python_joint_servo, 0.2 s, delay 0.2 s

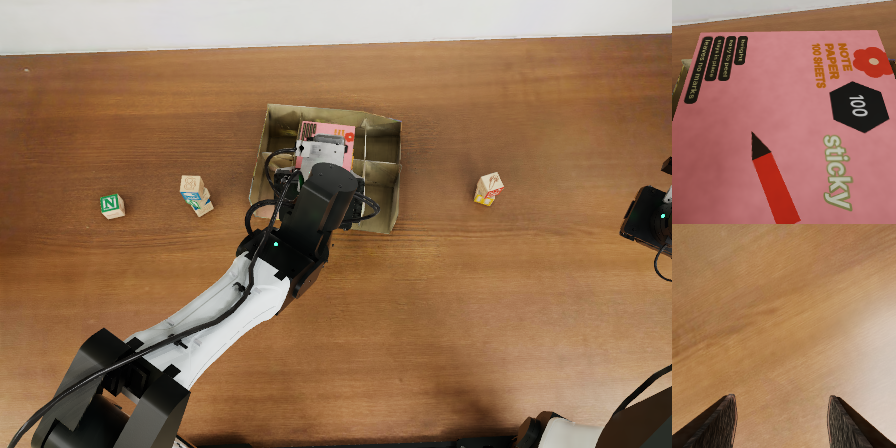R joints -31 84 73 -57 -2 0, 295 -411 181, 32 -18 -93, -49 -87 0, 44. L joints -36 95 56 1 -22 -16, 405 34 151, 81 -13 -57, -15 -99 0, 78. Camera 32 33 899, 37 -2 -93, -3 -100 1
right.servo_j([-0.541, 1.466, 1.272, -0.986, -0.029, -0.007])
right.gripper.move(0.044)
left.servo_j([-0.637, 1.657, 0.984, 0.013, -0.387, -0.278])
left.gripper.move(0.078)

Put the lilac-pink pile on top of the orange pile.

left.servo_j([-0.637, 1.660, 0.972, 0.014, -0.388, -0.279])
left.gripper.move(0.037)
